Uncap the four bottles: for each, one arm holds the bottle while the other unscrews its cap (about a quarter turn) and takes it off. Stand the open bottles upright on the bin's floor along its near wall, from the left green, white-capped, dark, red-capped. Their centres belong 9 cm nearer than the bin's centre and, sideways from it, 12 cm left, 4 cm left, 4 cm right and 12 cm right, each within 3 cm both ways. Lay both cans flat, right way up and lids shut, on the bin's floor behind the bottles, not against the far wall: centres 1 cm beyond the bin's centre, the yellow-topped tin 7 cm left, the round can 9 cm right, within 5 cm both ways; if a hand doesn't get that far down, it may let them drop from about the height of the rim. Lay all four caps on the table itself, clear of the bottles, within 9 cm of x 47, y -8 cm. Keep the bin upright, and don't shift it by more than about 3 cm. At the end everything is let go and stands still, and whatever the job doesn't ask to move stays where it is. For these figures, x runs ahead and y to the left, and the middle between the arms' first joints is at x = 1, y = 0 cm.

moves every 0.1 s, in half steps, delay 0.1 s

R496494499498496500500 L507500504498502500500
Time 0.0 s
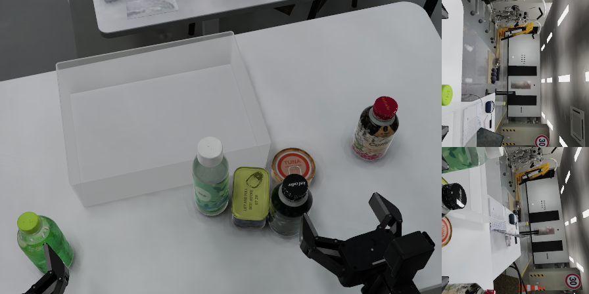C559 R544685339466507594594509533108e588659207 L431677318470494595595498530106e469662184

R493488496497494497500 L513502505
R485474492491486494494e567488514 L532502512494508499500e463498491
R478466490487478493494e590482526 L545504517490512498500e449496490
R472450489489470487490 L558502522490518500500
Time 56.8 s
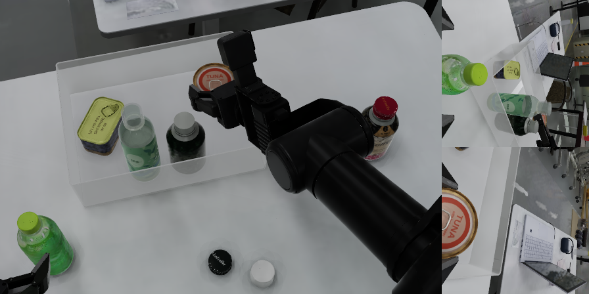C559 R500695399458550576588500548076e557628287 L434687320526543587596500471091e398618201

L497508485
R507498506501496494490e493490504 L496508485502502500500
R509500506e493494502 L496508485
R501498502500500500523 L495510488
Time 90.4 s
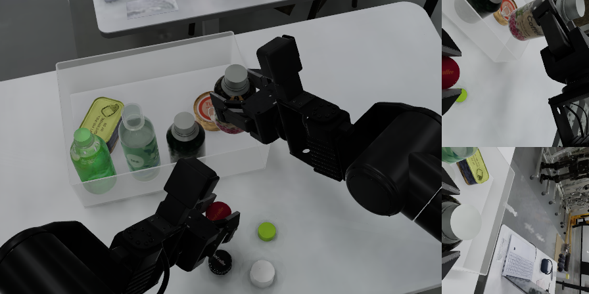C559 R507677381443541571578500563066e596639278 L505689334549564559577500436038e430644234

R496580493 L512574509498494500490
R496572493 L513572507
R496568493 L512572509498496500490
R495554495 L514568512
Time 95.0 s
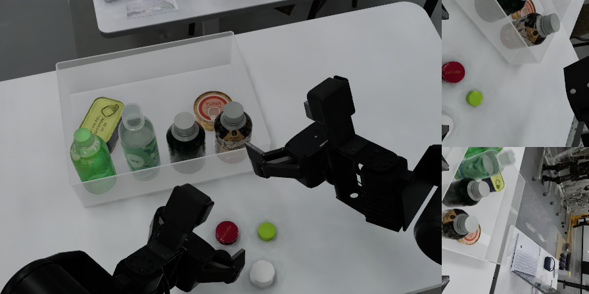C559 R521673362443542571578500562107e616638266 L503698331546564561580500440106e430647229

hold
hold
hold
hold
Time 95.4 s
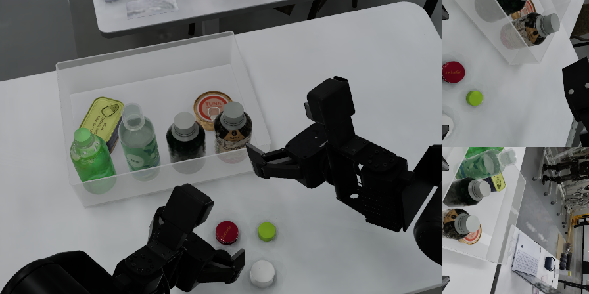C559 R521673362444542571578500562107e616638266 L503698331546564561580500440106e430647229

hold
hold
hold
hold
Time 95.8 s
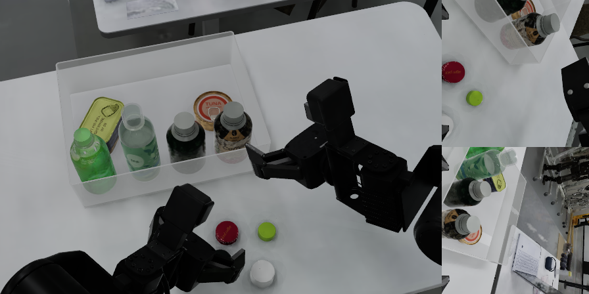C559 R521673362444542571578500562107e616638266 L503698331546564561580500440106e430647229

hold
hold
hold
hold
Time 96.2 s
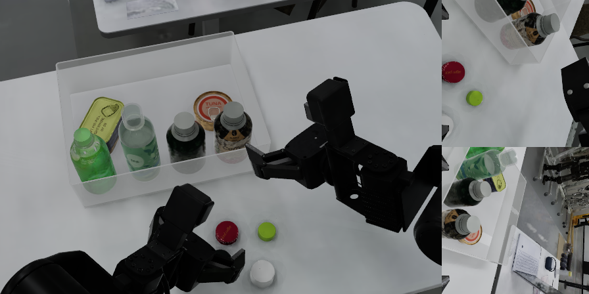C559 R521673362444542571578500562107e616638266 L503698331546564561580500440106e430647229

done
